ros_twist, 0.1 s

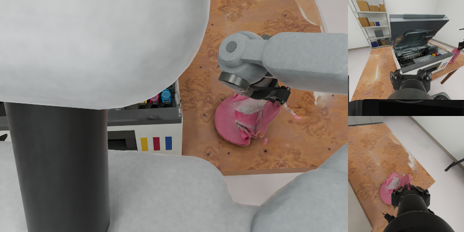R 489 -311 140, 30 -38 -88, -46 -86 22, 13. L 299 325 233, 79 -24 -56, -28 -96 2, 89. Camera -119 -109 1028, 52 5 -85, 9 -100 0

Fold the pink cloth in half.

right_twist: {linear: {x: 0.031, y: 0.080, z: 0.013}, angular: {x: -0.62, y: 0.22, z: -0.03}}
right_gripper: {position: 0.000}
left_twist: {linear: {x: 0.000, y: 0.000, z: 0.000}, angular: {x: 0.00, y: 0.00, z: 0.00}}
left_gripper: {position: 0.089}
